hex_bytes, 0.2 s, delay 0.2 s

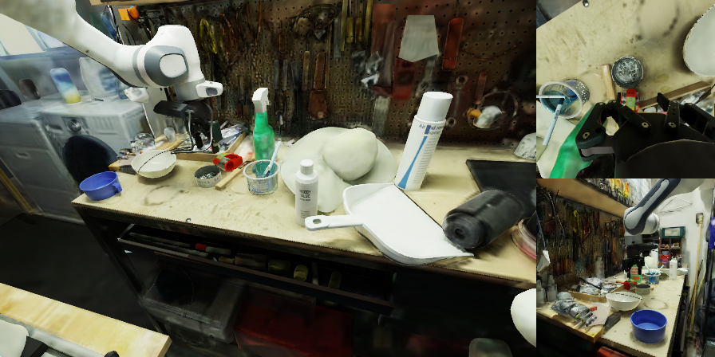R -219 343 708, 3 100 -2, -77 4 64, 80. Camera 434, -4 55 83, 100 7 0

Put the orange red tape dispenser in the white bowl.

7BF7CA80A7F880280D177
